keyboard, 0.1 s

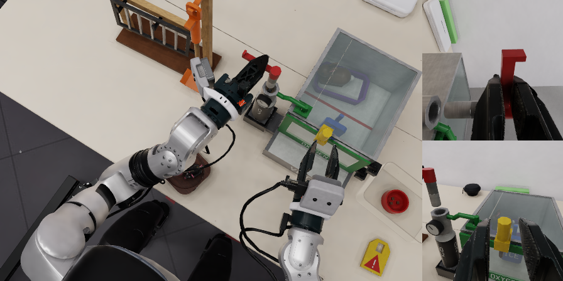R 183 622 135, 29 1 96, 96 -4 -29, 27. L 87 604 281, 66 0 75, 0 -100 0, 8. Camera 849, 0 97 24, 100 0 0

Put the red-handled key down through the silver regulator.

L> d1 s1 x8
